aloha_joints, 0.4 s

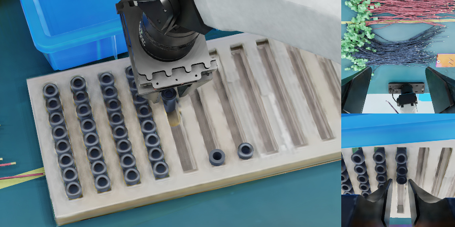R joints 25 116 86 -42 9 28, 386 -131 45, 34 -1 -94, -7 -100 -1, 25. L joints 12 85 111 -87 6 10, 276 344 317, 50 -1 -87, -1 -100 0, 87. Camera -57 18 821, 46 -16 -87, -32 -95 1
[0.202, 1.479, 1.934, -1.511, 0.109, 0.180, 1.00, 0.438, 2.020, 1.496, -0.737, 0.156, 0.487, 0.29]

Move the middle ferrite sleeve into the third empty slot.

[0.202, 1.479, 1.934, -1.511, 0.109, 0.180, 1.00, 0.436, 2.035, 1.508, -0.752, 0.166, 0.492, 0.29]
